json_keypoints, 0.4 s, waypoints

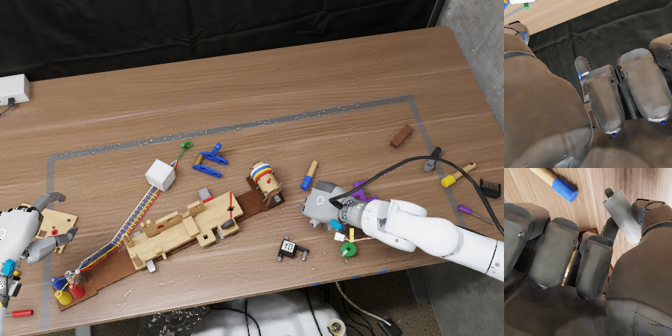R 432 -159 70, 22 -26 -94, -84 -54 -5, 18, tips -59 -150 230, -57 -176 231, -30 -145 134, -9 -147 130, 10 -154 122. L 485 393 210, 48 -39 -79, 88 19 44, 57, tips -67 135 226, -67 204 227, -30 153 127, -9 155 123, 10 161 115. Camera 47 80 1131, 46 -9 -88, -19 -98 0
{"right": {"points": [405.6, -128.5, 183.1, 447.6, -149.2, 70.9, 415.7, -169.5, 69.1], "thumb": [-59.1, -149.9, 230.1], "index": [-56.7, -175.6, 231.0], "middle": [-29.9, -144.6, 134.2], "ring": [-9.0, -146.8, 130.5], "little": [10.0, -153.5, 122.4]}, "left": {"points": [427.8, 440.2, 303.9, 519.4, 400.5, 226.9, 451.5, 386.1, 192.5], "thumb": [-67.2, 135.1, 225.6], "index": [-66.8, 203.8, 226.6], "middle": [-29.8, 152.9, 127.1], "ring": [-9.0, 154.8, 123.4], "little": [10.4, 160.5, 115.1]}}

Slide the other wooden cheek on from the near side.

{"right": {"points": [482.2, -120.3, 316.5, 518.4, -145.8, 204.5, 501.6, -156.6, 203.3]}, "left": {"points": [459.6, 551.5, 255.1, 550.6, 541.8, 167.6, 489.7, 492.8, 147.0], "index": [-66.7, 203.7, 226.6], "ring": [-9.0, 154.7, 123.5]}}
